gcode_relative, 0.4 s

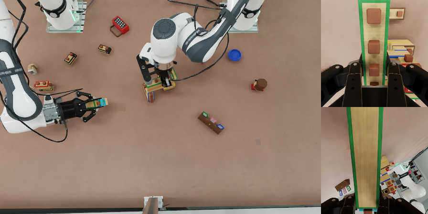R 559 -238 146, -38 82 -42, -88 -18 44, 32. L 467 47 172, 1 1 -100, -95 -32 -1, 32. Camera 885 16 1050, -32 2 -95, 1 100 2

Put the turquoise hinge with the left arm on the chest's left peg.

T1 G91 G1 X-4.9 Y35.3 Z14.0 A1.4 B13.8 C-8.6 S0.2
T2 G91 G1 X0.0 Y0.0 Z0.0 A0.0 B0.0 C0.0 S0.0
